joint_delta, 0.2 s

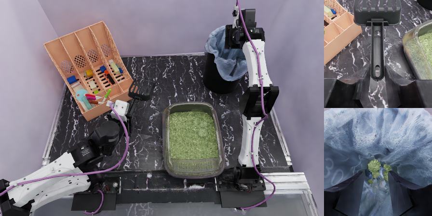R joints -1 133 146 -54 -1 0, 587 -317 242, 75 -1 -66, -2 -100 0, 44. L joints -56 38 34 -15 -36 -11, 218 150 221, 91 -30 -27, -32 -95 -2, 21. Camera -182 6 952, 51 1 -86, -1 -100 -2

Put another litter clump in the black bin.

R500490490502496498501 L500500500500500500479
